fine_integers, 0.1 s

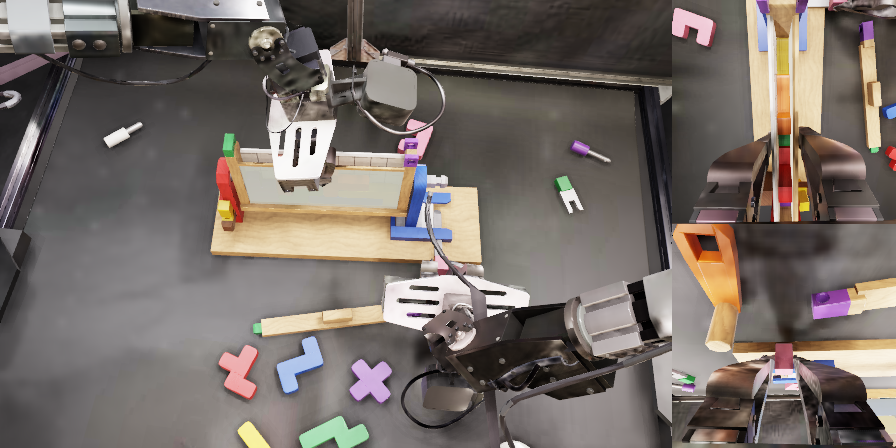R 98 -135 34, 64 5 -77, -6 100 2, 16. L 165 16 133, 0 -16 -99, -100 -5 1, 19. Camera -168 -42 699, 42 5 -90, 11 -99 -1
9775,-13511,3411,-577,24483,539,1552,16545,1617,13255,21853,-20838,1659,1887

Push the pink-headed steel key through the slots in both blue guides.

10752,-13496,3430,-522,24461,524,0,16491,2026,12259,21984,-20909,1294,0
